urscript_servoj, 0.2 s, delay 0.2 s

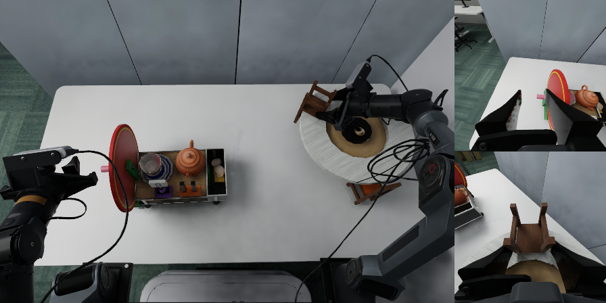R joints -17 113 -76 57 57 -106, 450 -284 158, 44 63 -65, 82 -57 -1, 72. L joints 16 34 -33 -6 37 7, 223 342 288, 81 14 -57, 16 -99 -1, 45. Camera 2 12 837, 41 -2 -91, -1 -100 1
servoj([-0.3016, 1.9721, -1.3327, 1.0007, 0.9913, -1.8420]) # right
rq_move(70) # right
servoj([0.2706, 0.6008, -0.5811, -0.1095, 0.6443, 0.1225]) # left
rq_move(139) # left

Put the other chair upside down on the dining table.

servoj([-0.3318, 1.9486, -1.3256, 0.9778, 1.0209, -1.8411]) # right
rq_move(71) # right
